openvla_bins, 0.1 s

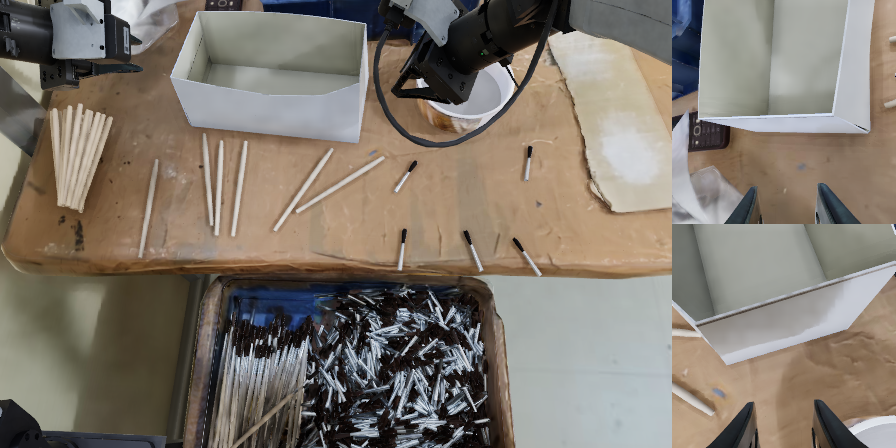R 86 -177 579, -56 12 82, 39 -84 39, 29. L -248 -205 568, 61 -9 78, 0 99 12, 28. Camera 553, -2 -39 -92

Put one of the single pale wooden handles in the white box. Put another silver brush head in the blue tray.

129 133 126 126 132 132 75 133 129 122 124 125 124 76
